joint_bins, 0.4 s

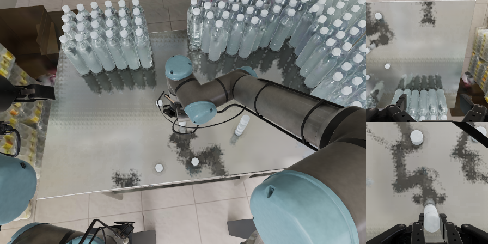R joints 111 -75 111 -126 -90 21, 444 3 75, 0 0 -100, 0 100 0, 28. L joints 73 -126 112 -102 -82 -15, 373 363 413, 47 0 -88, 1 100 0, 87. Camera 55 27 866, 42 -3 -91, -11 -99 -2

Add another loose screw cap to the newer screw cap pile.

128 127 127 130 128 128 123 128 128 128 128 128 128 253
